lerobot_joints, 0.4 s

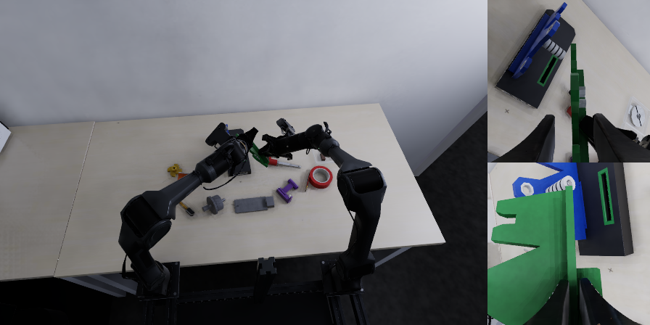R joints 12 115 -80 61 53 -17, 413 -54 160, 18 75 -63, -2 -64 -77, 7. L joints -47 101 -88 29 52 -103, 372 26 255, 65 -11 -75, 50 -69 53, 30. Camera -173 20 1005, 54 0 -84, -2 -100 -1
{"right_j1.pos": 12.1, "right_j2.pos": 115.2, "right_j3.pos": -80.0, "right_j4.pos": 61.1, "right_j5.pos": 53.0, "right_j6.pos": -16.6, "right_grip.pos": 7, "left_j1.pos": -47.0, "left_j2.pos": 101.1, "left_j3.pos": -88.4, "left_j4.pos": 28.9, "left_j5.pos": 52.3, "left_j6.pos": -102.7, "left_grip.pos": 30}

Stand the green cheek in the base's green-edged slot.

{"right_j1.pos": 12.3, "right_j2.pos": 114.7, "right_j3.pos": -80.0, "right_j4.pos": 61.5, "right_j5.pos": 53.8, "right_j6.pos": -16.9, "right_grip.pos": 0, "left_j1.pos": -46.8, "left_j2.pos": 101.2, "left_j3.pos": -88.6, "left_j4.pos": 29.0, "left_j5.pos": 52.0, "left_j6.pos": -103.0, "left_grip.pos": 30}
